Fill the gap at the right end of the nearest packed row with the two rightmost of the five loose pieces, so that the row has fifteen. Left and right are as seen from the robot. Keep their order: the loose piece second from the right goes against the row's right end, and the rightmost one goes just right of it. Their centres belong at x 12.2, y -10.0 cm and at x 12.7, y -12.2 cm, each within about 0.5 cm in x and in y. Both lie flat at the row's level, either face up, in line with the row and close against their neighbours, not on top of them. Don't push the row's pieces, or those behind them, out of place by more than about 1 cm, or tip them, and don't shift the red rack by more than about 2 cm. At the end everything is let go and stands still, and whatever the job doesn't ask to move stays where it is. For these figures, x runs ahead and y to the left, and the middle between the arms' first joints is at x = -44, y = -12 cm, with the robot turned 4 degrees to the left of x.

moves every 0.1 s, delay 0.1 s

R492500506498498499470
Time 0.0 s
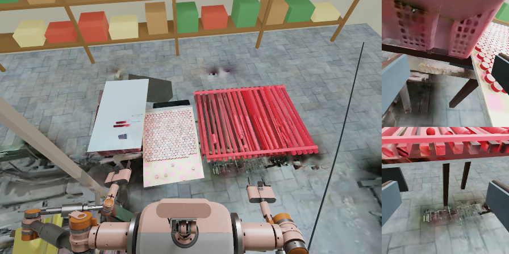C556 R598821365502537593600500498078e607793214 L389818390500537593596473511078e316760297

R484502511495497498470 L500498502
R465500521490494497488 L500498502
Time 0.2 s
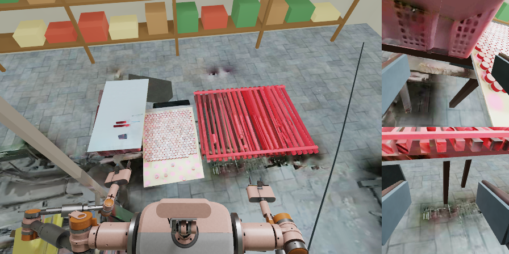C556 R597822367501540591600498499056e607795217 L389818390500537593596473511078e316760297

R449500527486491496500
R438496525486490496500
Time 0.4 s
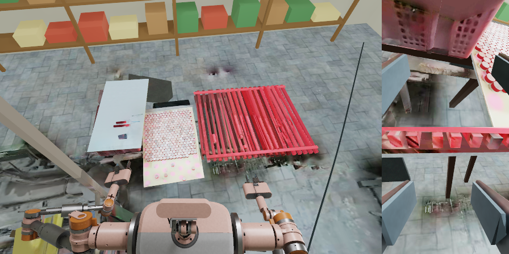C556 R589823371498549587600495505050e604802226 L389818390500537593596473511078e316760297

R433496520485490495500e452533571
R430495514485490495500e448524571
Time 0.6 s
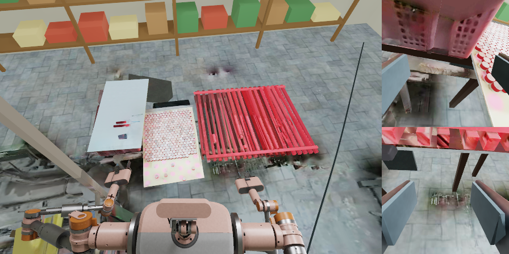C556 R573824376493562578598491515049e594811244 L389818390500537593596473511078e316760297

R429496508485490496500
R429497502485489495500
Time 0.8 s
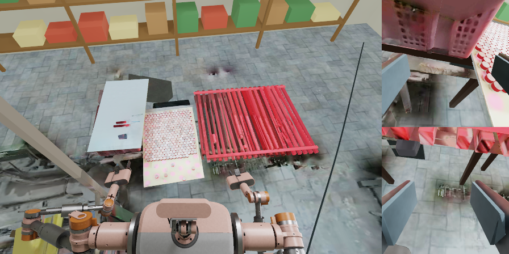C556 R562823377491569572597491521049e586814255 L389818390500537593596473511078e316760297

R428498497484489495500
R428499493484490495500e469495563
